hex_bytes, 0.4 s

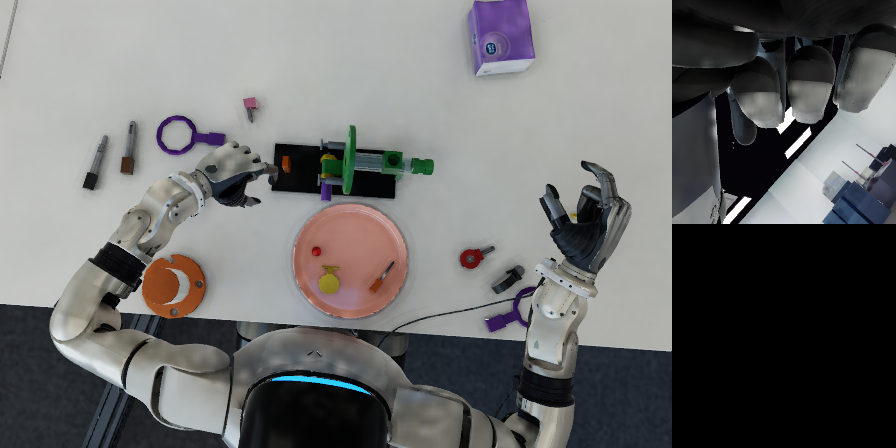R 286 631 133, -45 21 87, -69 53 -49, 38, tips -14 -72 126, -14 -123 125, -1 -82 78, 13 -84 74, 29 -88 66. L -114 810 152, 56 75 -35, 56 -4 83, 28, tips 20 69 134, 19 110 132, 20 80 83, 32 82 74, 44 86 63. Camera 899, 0 99 12, 100 0 0

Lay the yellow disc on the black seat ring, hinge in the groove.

80080080080080080088580080080080080080080080080080080080080080080070472B903A2E84FA9282B7F17C880E7F683680F800800800800800800800800800
